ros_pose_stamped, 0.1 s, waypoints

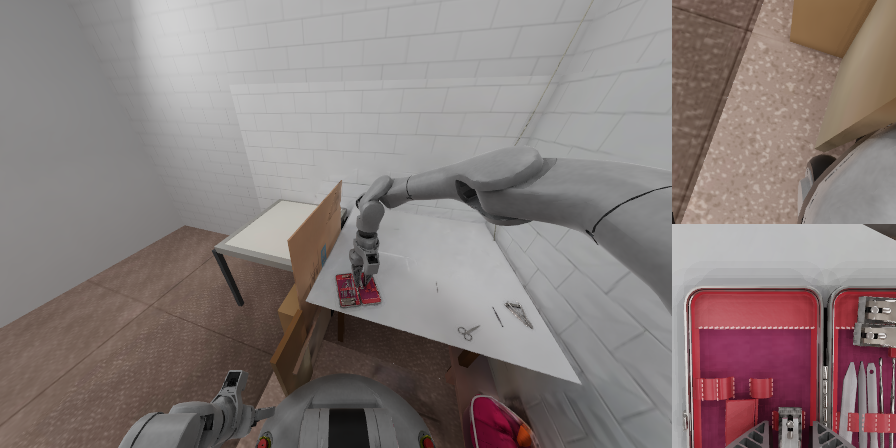R 537 -74 25, 0 0 -100, -13 99 0, 19. L 216 290 -192, 28 -3 -96, 0 -100 3, 119. Base. Camera 45 27 626, 84 0 -55, 0 -100 0
right_pose: {position: {x: 0.5369, y: -0.0738, z: 0.0253}, orientation: {x: 0.064, y: -0.998, z: -0.002, w: 0.001}}
right_gripper: {position: 0.0189}
left_pose: {position: {x: 0.2164, y: 0.2904, z: -0.1921}, orientation: {x: 0.990, y: 0.002, z: 0.143, w: 0.016}}
left_gripper: {position: 0.1187}
base: {forward: 0.0000, left: 0.0000, turn_left: 0.000}

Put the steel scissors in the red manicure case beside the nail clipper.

right_pose: {position: {x: 0.5371, y: -0.0779, z: 0.0237}, orientation: {x: 0.063, y: -0.998, z: -0.001, w: 0.001}}
left_pose: {position: {x: 0.2158, y: 0.2915, z: -0.1923}, orientation: {x: 0.989, y: 0.002, z: 0.147, w: 0.016}}
